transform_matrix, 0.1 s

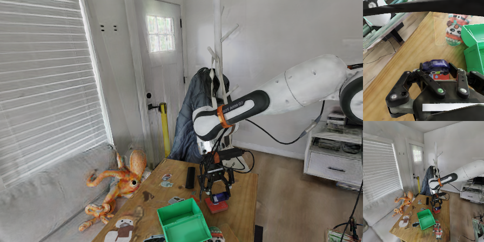R 461 -3 49, -37 32 -87, 69 72 -3, 67. Camera 250 569 597, 50 -79 -36, -86 -51 -6
matrix: -0.623 0.689 -0.371 0.461 0.610 0.724 0.320 -0.003 0.490 -0.027 -0.872 0.049; gripper: 0.067

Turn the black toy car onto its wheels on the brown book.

matrix: -0.525 0.694 -0.493 0.475 0.505 0.720 0.476 -0.004 0.685 0.001 -0.728 0.049; gripper: 0.027
